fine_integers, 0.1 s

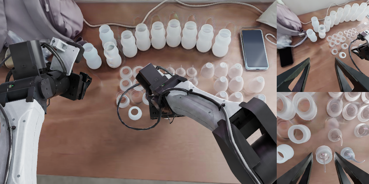R 312 20 24, 22 3 -98, 13 -99 0, 55. L 331 259 202, 59 -18 -79, -31 -95 -1, 63. Camera 3 9 839, 41 12 -91, 7 -99 -10
31230,2049,2417,-31000,-2097,-3481,5515,33136,25862,20227,28495,-4615,9838,6292

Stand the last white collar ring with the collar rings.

31108,1965,2211,-31044,-2116,-3442,5579,33129,25838,20226,28495,-4615,9838,6366
